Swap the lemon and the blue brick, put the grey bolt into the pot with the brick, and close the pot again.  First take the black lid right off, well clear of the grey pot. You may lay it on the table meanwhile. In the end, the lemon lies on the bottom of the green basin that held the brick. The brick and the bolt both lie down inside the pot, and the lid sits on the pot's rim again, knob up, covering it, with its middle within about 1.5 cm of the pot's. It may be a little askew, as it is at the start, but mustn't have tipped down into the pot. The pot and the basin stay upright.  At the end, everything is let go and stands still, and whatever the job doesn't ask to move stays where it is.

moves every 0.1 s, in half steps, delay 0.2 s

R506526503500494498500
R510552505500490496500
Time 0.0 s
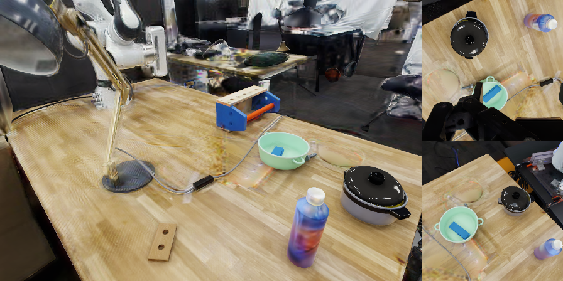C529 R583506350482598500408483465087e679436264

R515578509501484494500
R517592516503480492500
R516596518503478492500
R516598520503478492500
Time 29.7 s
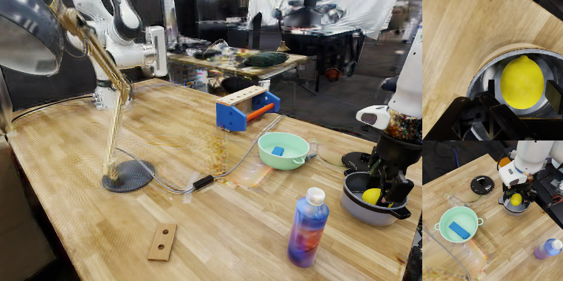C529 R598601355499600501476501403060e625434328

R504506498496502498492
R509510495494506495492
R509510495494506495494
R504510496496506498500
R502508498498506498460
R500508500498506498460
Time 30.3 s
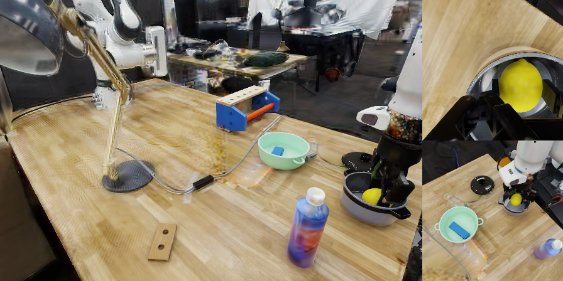C529 R599602354500600500476500403051e625434328

R500508500498504498460
R500508498498504498460
R500508498498504498460
R500508498498504498460
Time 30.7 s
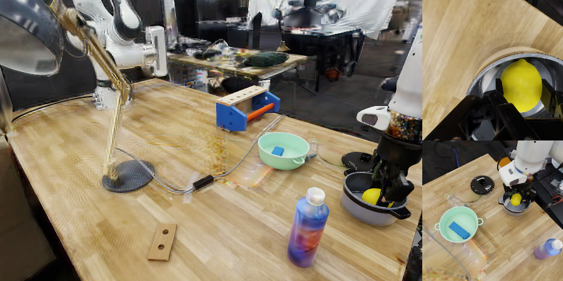C529 R599602354500600500476500403046e625434328

R500508498
R500508498
R500508498
R500508498
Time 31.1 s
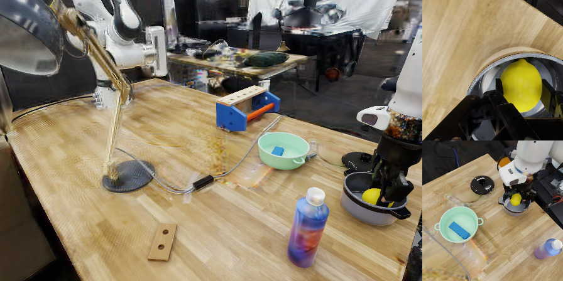C529 R599602354500600500475500403046e625434328

R498474498
R494442497
R490402503498508500490
R481368512502514502490
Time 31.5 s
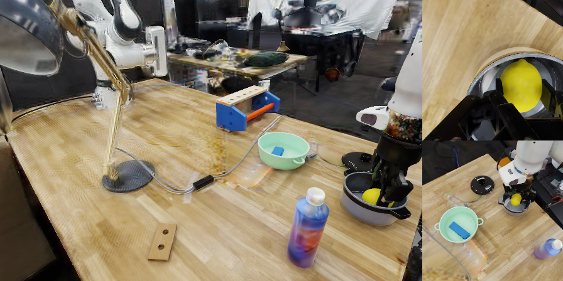C529 R600601354502600498475499403046e628433325

R474376526504528504490
R475398536506540505490
R478432540506550505490
R478458542504554502490
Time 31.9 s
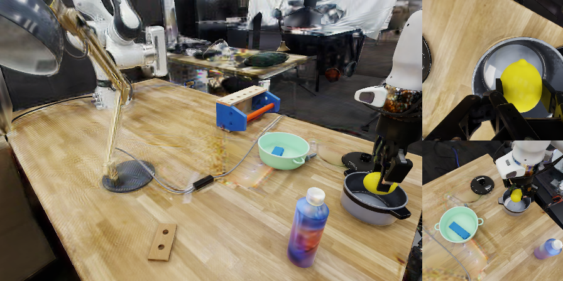C529 R596587356502600498463499407046e637427315

R476476544502554500490
R474484546502554500490
R472488548502554500490
R471494550500554500490
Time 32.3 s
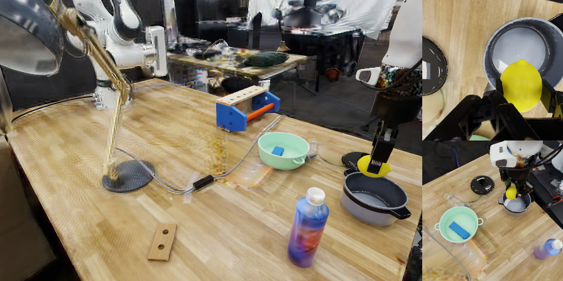C529 R593581362501600499439499421045e641426311

R471498552500554498490
R471500552500554498490
R471502554500554498490
R473504554502554498490
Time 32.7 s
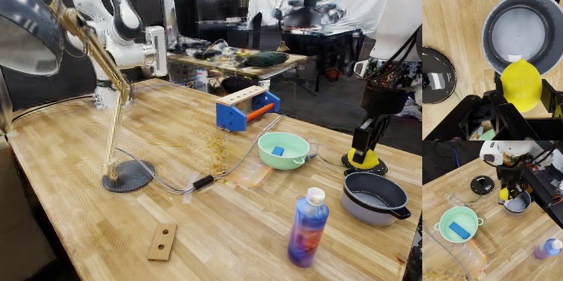C529 R589580368500600498416499445045e639427314

R473504556502554498490
R475504556502554498490
R477504556500554498490
R477504556500554498490
